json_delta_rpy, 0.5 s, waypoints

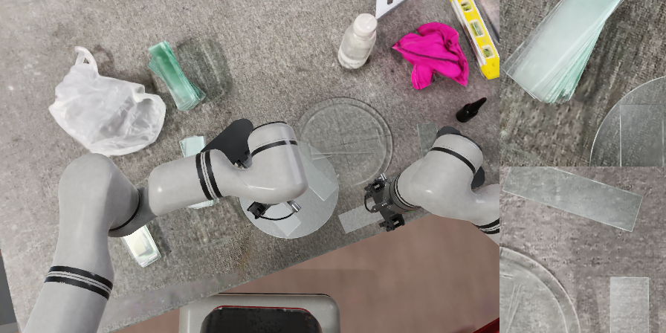R 278 -222 33, 0 -1 -100, -91 -42 0, 51. L 289 -17 40, 0 1 -100, 70 -72 -1, 38. Camera 157 -1 880, 23 2 -97, 1 -100 -2

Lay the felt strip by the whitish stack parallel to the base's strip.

{"right": {"position": {"x": -1.6, "y": -0.4, "z": -2.3}, "rotation": {"roll": 0.0, "pitch": 0.0, "yaw": -3.0}, "grip": 0.85}, "left": {"position": {"x": -0.1, "y": -0.7, "z": -5.2}, "rotation": {"roll": -0.5, "pitch": 0.2, "yaw": 0.5}, "grip": 0.43}}
